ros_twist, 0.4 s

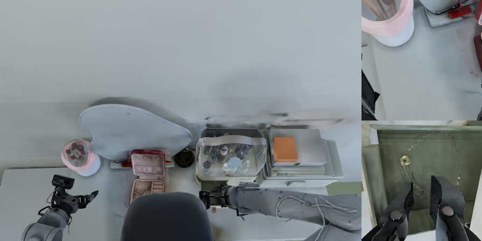R 334 -187 88, 26 35 -90, 96 -2 27, 18. L 353 347 202, 78 -21 -59, -25 -97 1, 121. Camera 76 -31 1299, 45 -1 -89, -3 -100 0

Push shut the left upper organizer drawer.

right_twist: {linear: {x: -0.040, y: -0.015, z: 0.098}, angular: {x: 0.05, y: -0.51, z: 0.02}}
right_gripper: {position: 0.018}
left_twist: {linear: {x: 0.000, y: 0.000, z: 0.000}, angular: {x: 0.00, y: 0.00, z: 0.00}}
left_gripper: {position: 0.121}
